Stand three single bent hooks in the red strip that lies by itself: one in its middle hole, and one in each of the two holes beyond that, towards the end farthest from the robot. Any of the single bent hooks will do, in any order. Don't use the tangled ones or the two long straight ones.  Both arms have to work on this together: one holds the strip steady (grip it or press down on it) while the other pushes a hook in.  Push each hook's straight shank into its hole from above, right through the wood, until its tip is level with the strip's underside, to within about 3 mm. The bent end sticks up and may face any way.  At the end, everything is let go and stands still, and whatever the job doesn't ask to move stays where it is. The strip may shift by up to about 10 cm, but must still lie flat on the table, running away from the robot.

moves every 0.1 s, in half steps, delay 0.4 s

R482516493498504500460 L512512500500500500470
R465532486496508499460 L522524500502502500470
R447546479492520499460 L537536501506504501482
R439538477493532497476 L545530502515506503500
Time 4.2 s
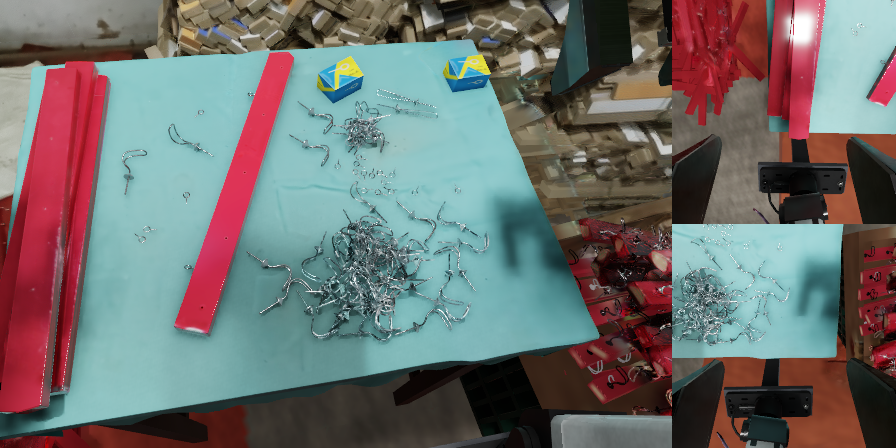C562 R558563319491589545598501517087 L422564296491589545598500519087

R452524482498536498483 L538516505520504507500
R456526484498544498495 L538518509524504508500
R456534482494548499500 L539530513526504507500
R458532481494544499500 L537530512523504506500
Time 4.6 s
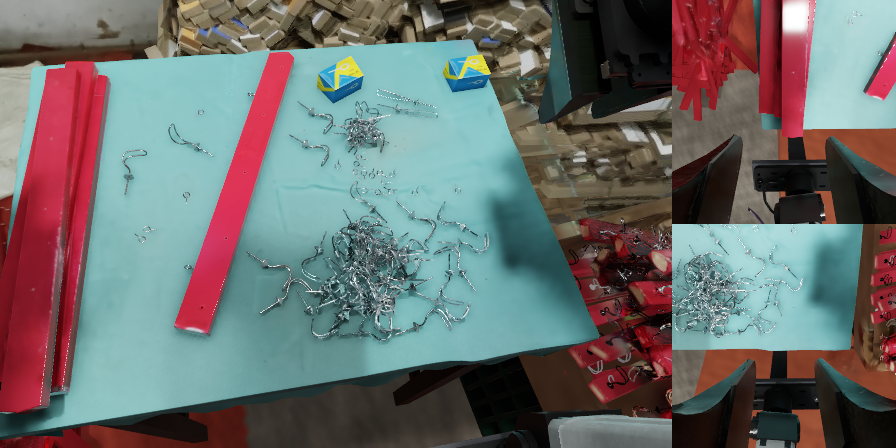C562 R550572315493593536599502515030 L428572295495591541599498515058

R454536482492546499500 L537528516525504506500
R452542482490548500500 L541528523527504505500
R455544486488544500500 L538528519525504506500
R450550485486544501500 L540528519527502503500
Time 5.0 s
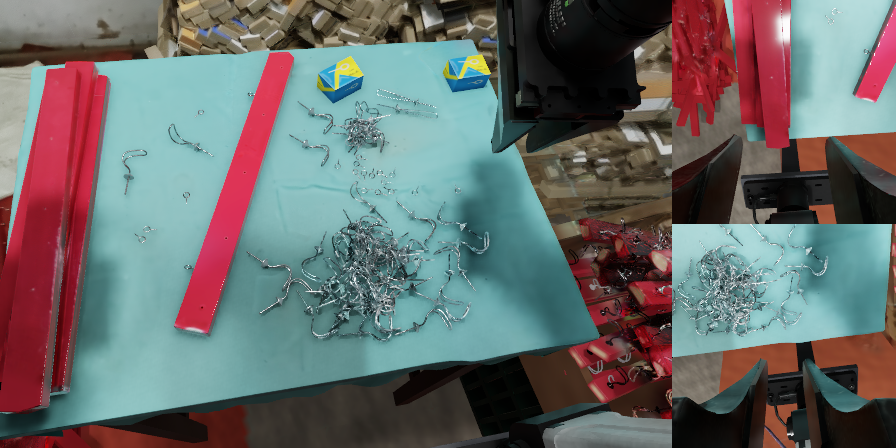C562 R541578312499595530600501500025 L436579294497588547600499508058

R448552483486546501500 L541528523529502503500
R452548482488542500500 L537524522527502503500
R450550481486542503500 L539524523529502503500
R446552481485546505500 L541526525531502501500
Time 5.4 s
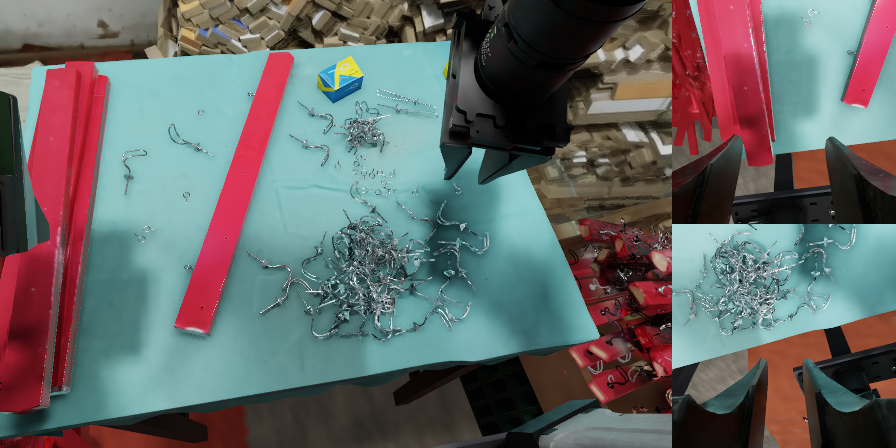C562 R534583309503597524599500485025 L443586294499585552600499503058

R448548481487540504500 L538522521529502501500
R441552476483542507500 L541522525528500499500
R436554473481542509500 L544522529530500499500
R440548474483540509500 L541520525528500499500
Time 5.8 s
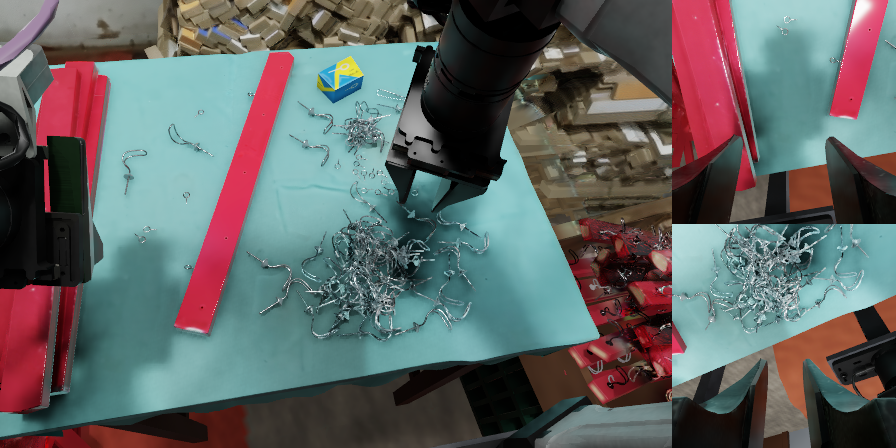C562 R525592306506599515594499465025 L452596294503581558600500496058

R438550473482540511500 L541522525530500497500
R434552471482542511500 L544522529532500496500
R440548472484538511500 L540520527530500497500
R436552471482540511500 L540522529530502495500
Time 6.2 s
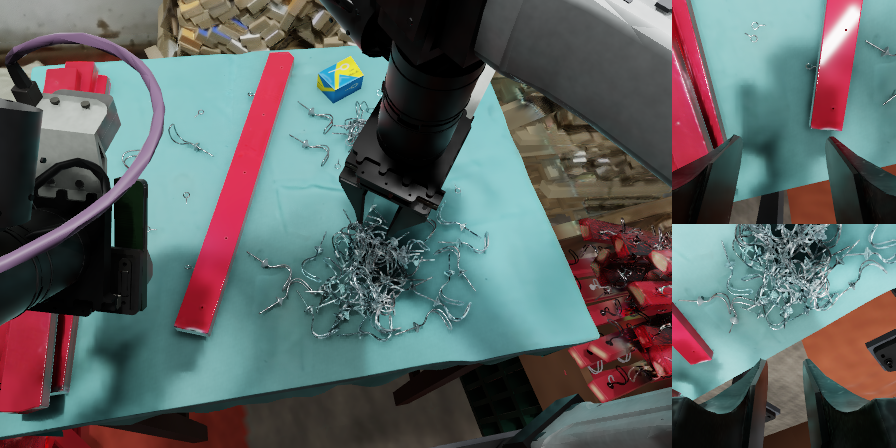C562 R516600303505600507587499450025 L460605293506578562599501490058

R434554471482542513500 L538524532531500494500
R440550474484538513500 L534522528529500493500
R447552475484534513500 L528518529527500493500
R454548480486530513500 L518510531523496494500
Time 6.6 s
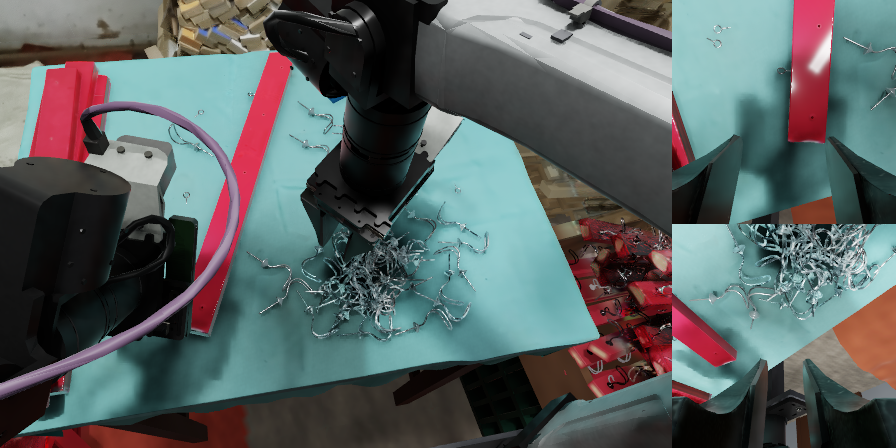C562 R508608300501600501577499436025 L467613293510573567599501485058

R458546483488528510500 L516508530521496494500
R465542484489522508500 L513504526517496495500
R471530487491518506500 L510498523515496495500
R481526487492512503500 L508498521513496496500
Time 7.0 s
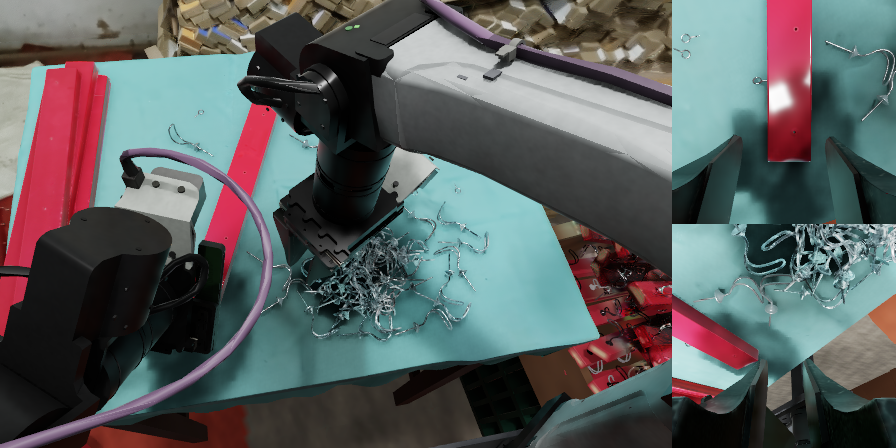C562 R500616297495600495566500425025 L471620294513569572598501481058

R488524488492508501500 L505498517513496496500
R494526487492506499500 L503502514512496498500
R495526485492504499500 L503500514510496498500
R497524484492504499500 L503500514510496498500
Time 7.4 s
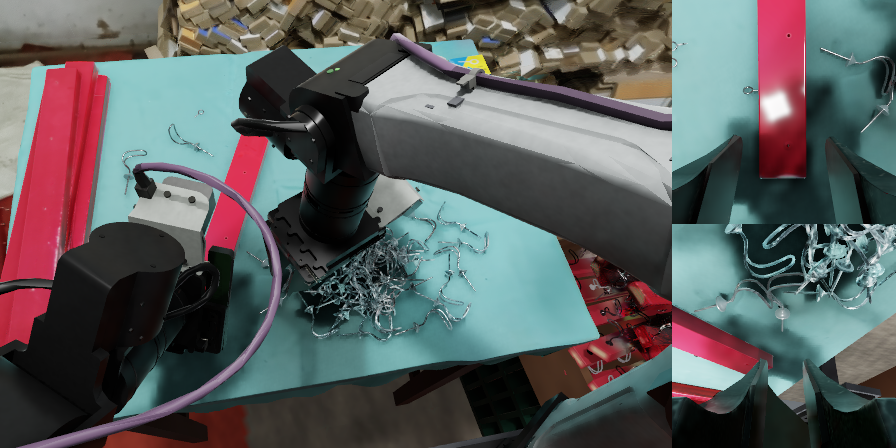C562 R496621297490599494560501420025 L473623295514566574598501481058

R497524484493502497500 L501500514510494498500
R497522484493502497500 L500500512508494499500
R497516484493502497500 L500496512508494499500
R501512484493502497500 L500492512508496499500
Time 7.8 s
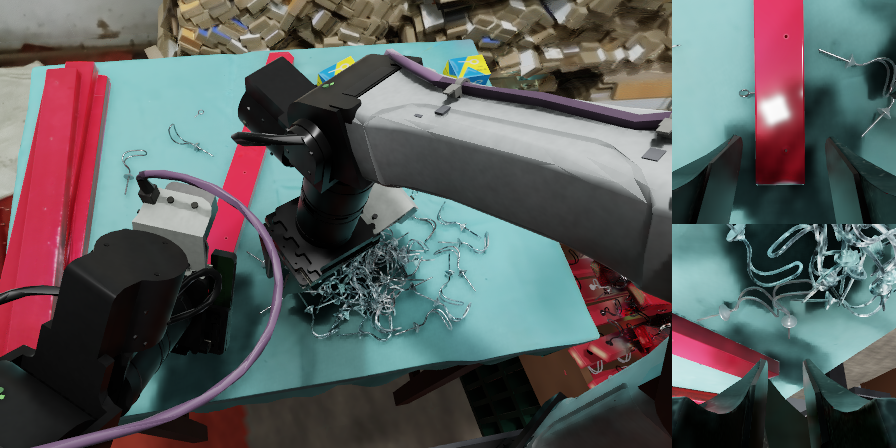C562 R496625297489599494559501419025 L473625296514565574598501480058

R501508486491502498500 L500490510508496499500
R503508483491502498500 L500492510508496499500
R503508483491502496500 L500492510508496499500
R503508483491502496500 L499492508506496499500
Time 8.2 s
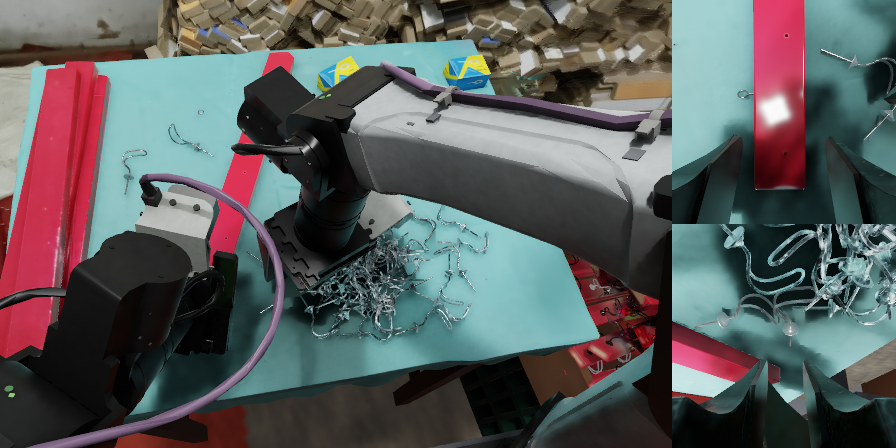C562 R495626297489599495558502419025 L473626296514565575598501481058

R503506483493502497500 L499494506
R503504485493502497500 L501496504
R506500489
R505498493
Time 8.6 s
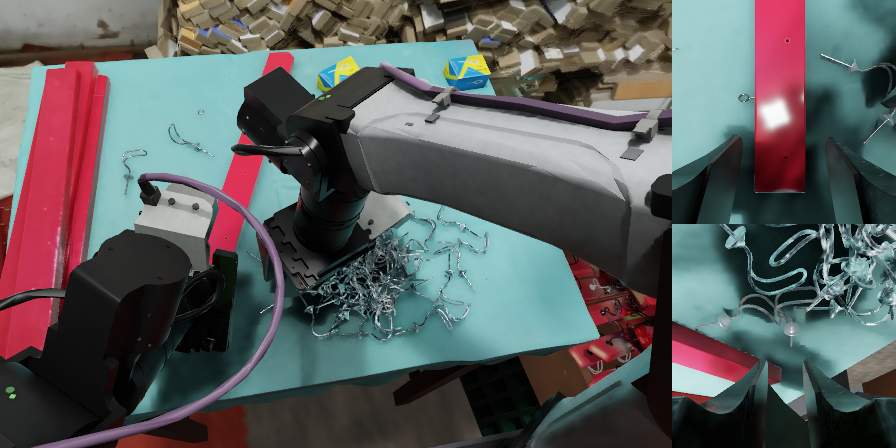C562 R495627297489599494558501419025 L473625297514563576598501482058

R505498495
R505498495
R505498495
R504498497
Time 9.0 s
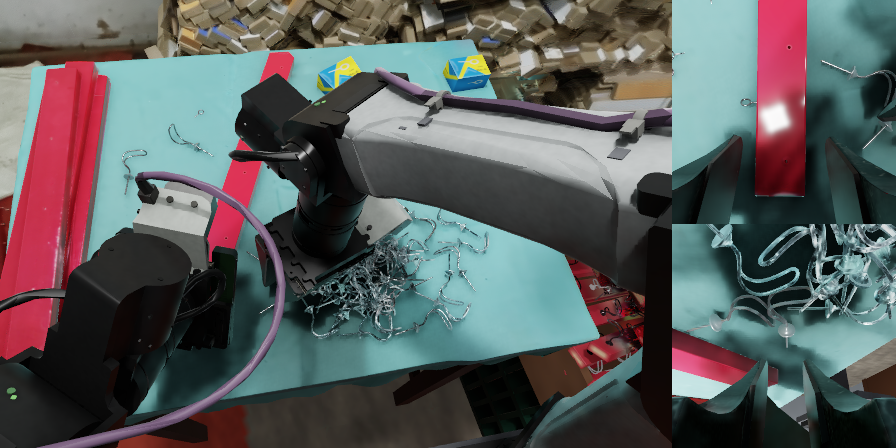C562 R494627295489599492557500418025 L473625297513562577599501483058

hold
hold
hold
hold
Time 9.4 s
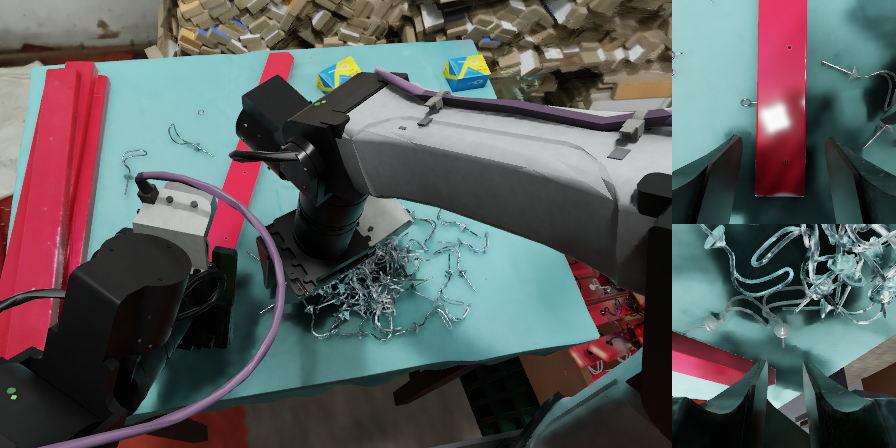C562 R495627295490599491557498418025 L473625297513562577599501483058

hold
R498498502
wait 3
R497504505
R495510505
R495516507
R495518507
R493520507
R494522509
R494520509505500503500
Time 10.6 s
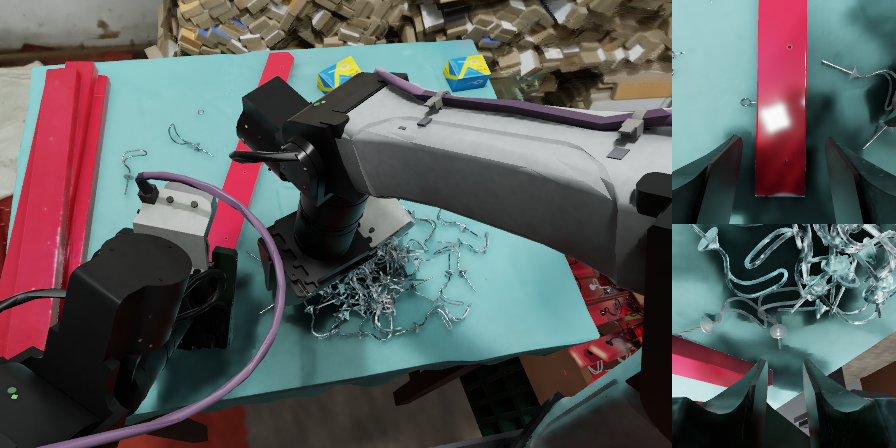C562 R495628294491599490557497418025 L473625297513563577599501483058

R493518507505500503500
R495516507
R495514507
R495514507
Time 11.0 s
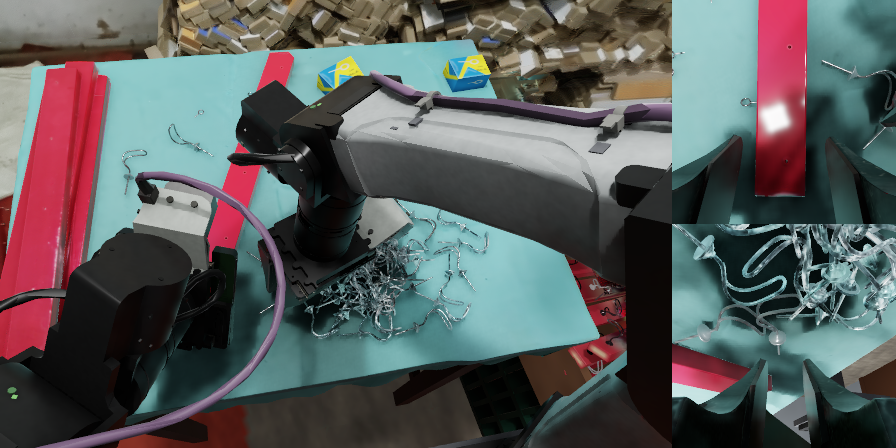C562 R495629294492599490557496418025 L473625297513563577599501483058

R497514505
R497512505
R497508505
R497504505
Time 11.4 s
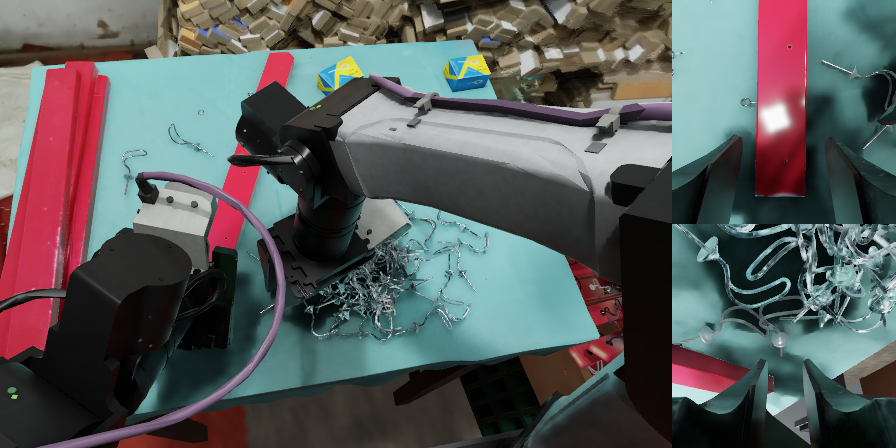C562 R495630295491599490557497418025 L473625297513563577599501483058

hold
hold
hold
hold
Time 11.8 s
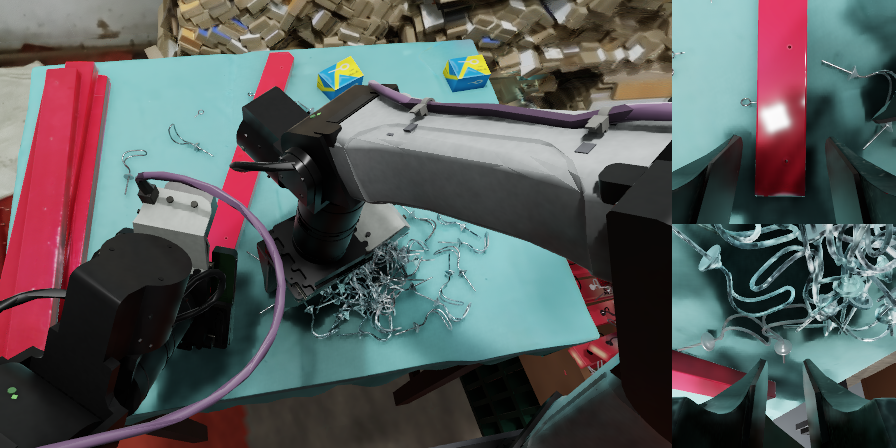C562 R495631295490599491557498418025 L473625297513563577599501483058

R504508499 L496506503
R504518501 L495512505
R504524501 L495520505
R501524504 L499520506
R499514506 L501516506
R498506509 L498518502
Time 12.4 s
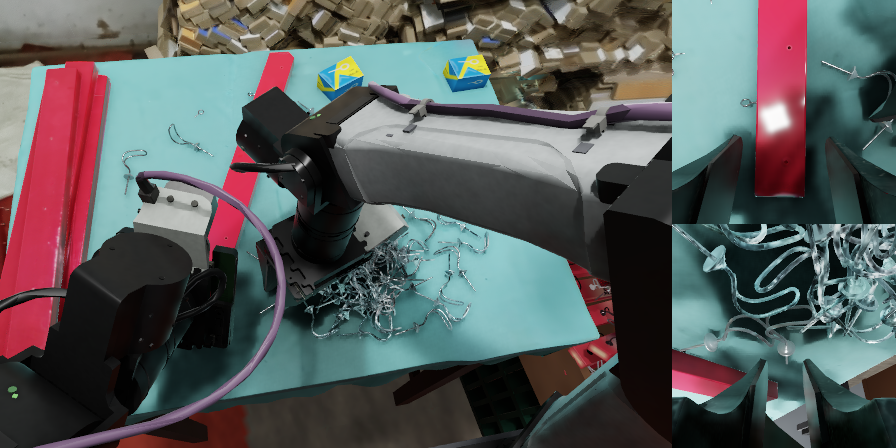C562 R495632295490599491557498418025 L473625297512563576599501483058

R499500506 L496524499
R501500506 L495528497
R501500504 L495530497
R501500504 L496524499
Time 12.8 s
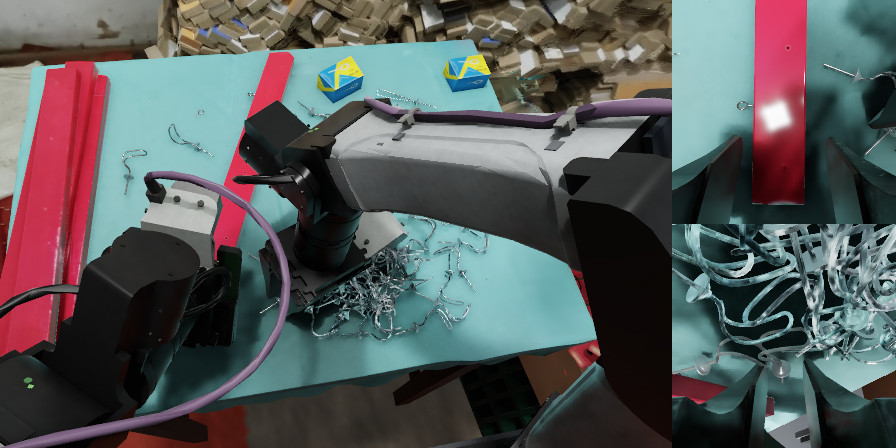C562 R495635295491599491557498418025 L474627298513563576599501483058

R501498504 L496516499
L496510499
L495510497
L495510495
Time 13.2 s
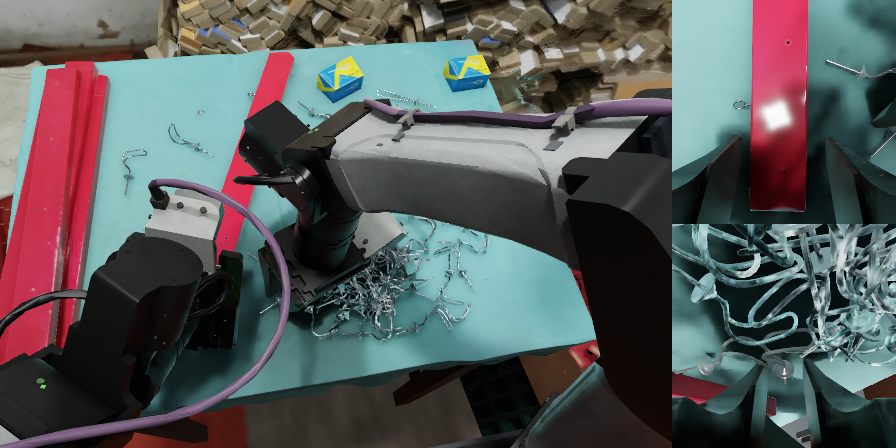C562 R495636295490599491557498418025 L474630298512564576599501483058

L493512495
L495510497
L498504500
hold
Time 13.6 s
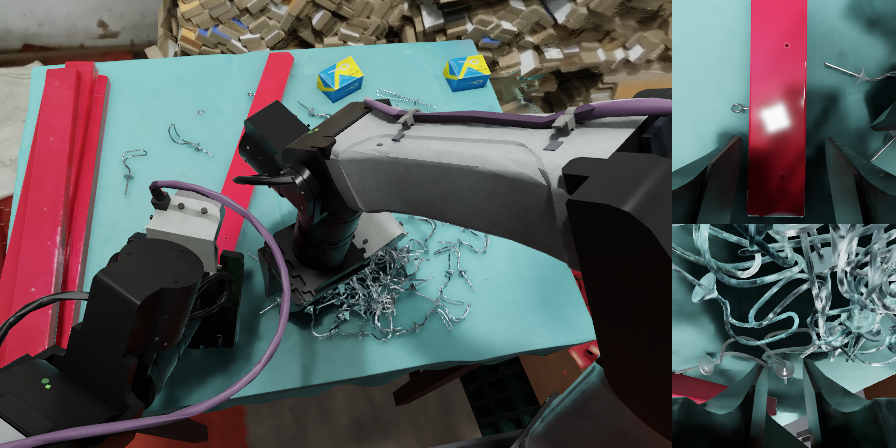C562 R495636295490599491557498418025 L474630298513563577599501483058

hold
hold
hold
R500500502500500500475 L498502498500500500476
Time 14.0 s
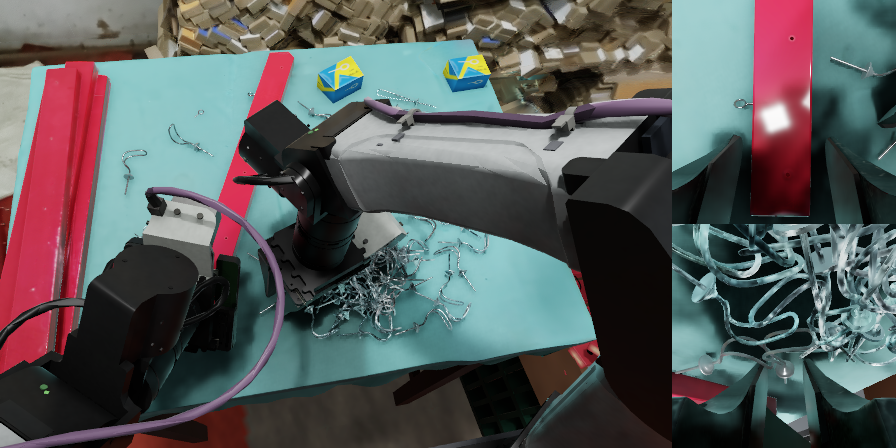C562 R495636295490599491557498418025 L473631298513562577599500483058

R500500500500500500475 L498502498500500500476
R500500500500498500488 L500500498500500500486
R500500500500500500489
R500500500500500500489
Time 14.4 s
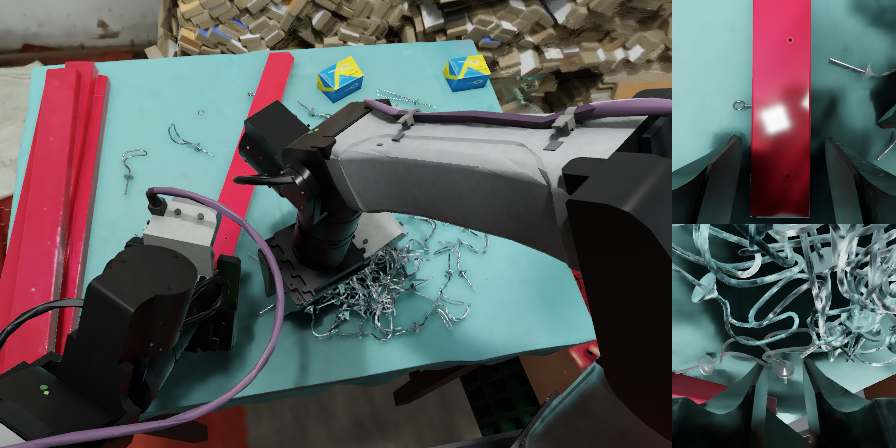C562 R495636295490599491557498418012 L473631298513562577598501483048

hold
R500498502 L500500500500500500506
R499496504
R499496506
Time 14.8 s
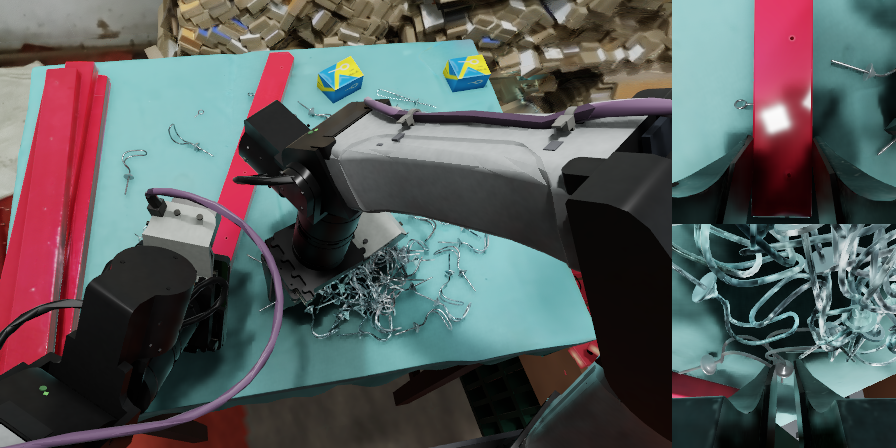C562 R495636295490599491558498418012 L473632298513562577598501483038

R498496509
R498496511
R498496511
R501472508
R503448506
R509428506508492488490
R518414509514484477490
R527416515523478467490
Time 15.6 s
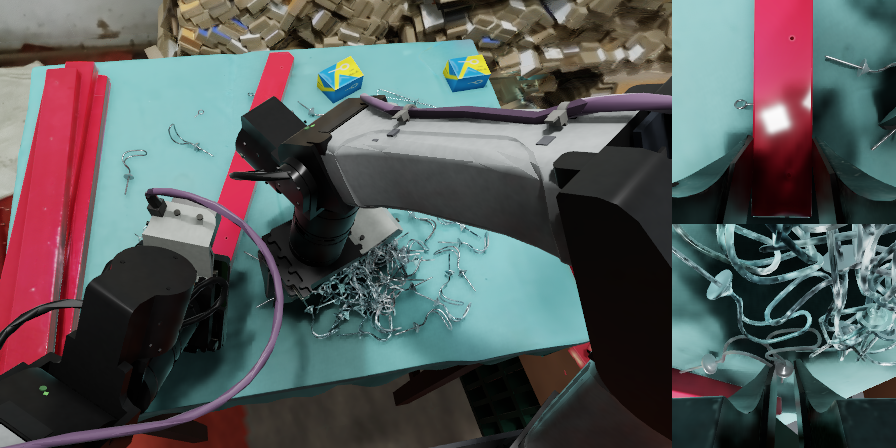C562 R493635297489599492558499418012 L473632298513562577598501483038

R535422516526474463490
R546438520529472458490
R554450527529472456490
R555458537533472455490
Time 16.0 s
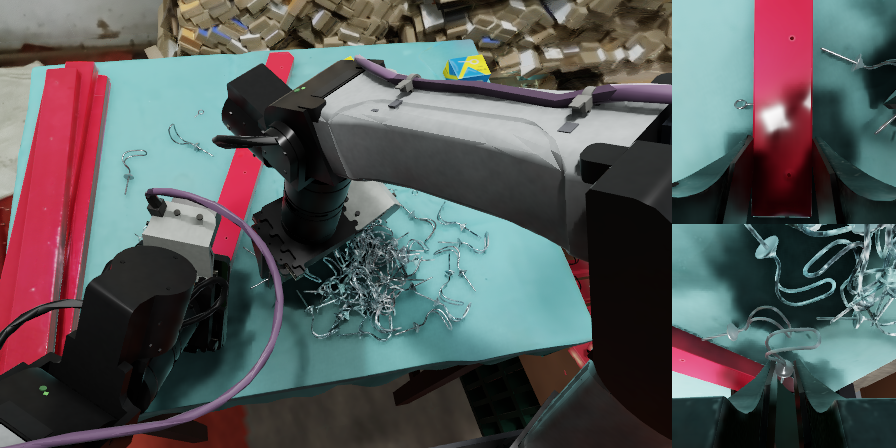C562 R492627301493600496560501420012 L473632298513562577598501483038

R553464543533472455490
R551472548535472457490
R548476552537470457490
R547478556540470460490
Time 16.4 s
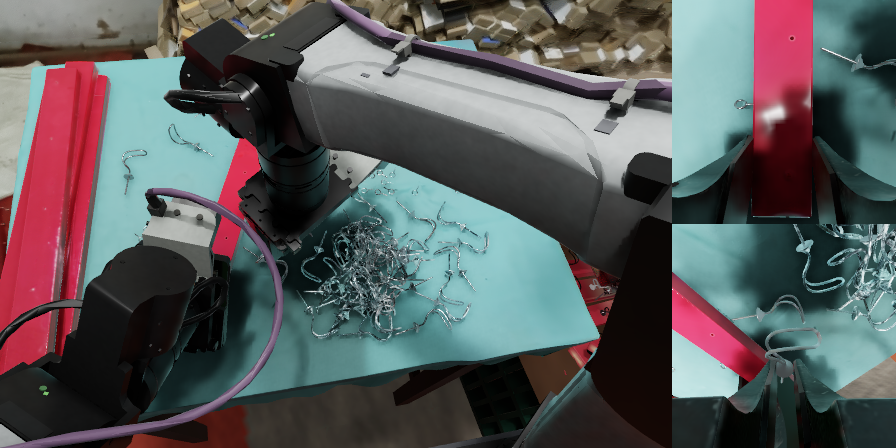C562 R495617307509599514572504430012 L473632298513562577598501483038

R542476563542470464490
R535476569547470469490
R531476572550470471490
R530470574553470476490
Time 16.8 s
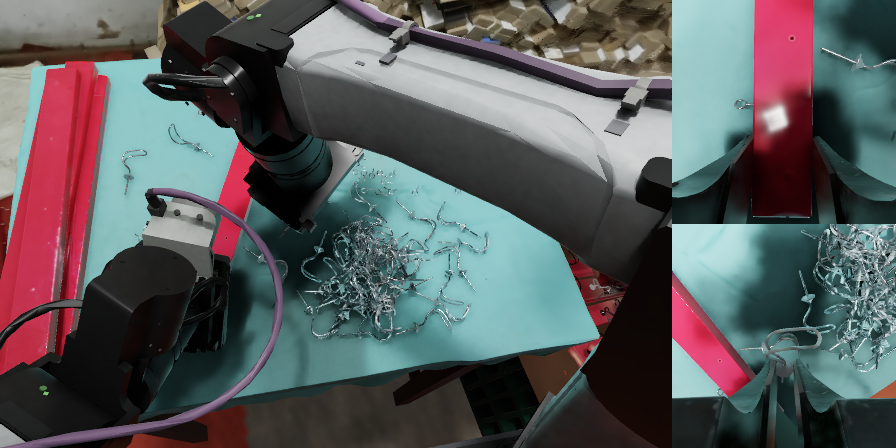C562 R500614314522592531581500441012 L473632298513562577598501483038

R523456579558468481490
R521448584561468487490
R518446588563470489490
R515446591566472492490
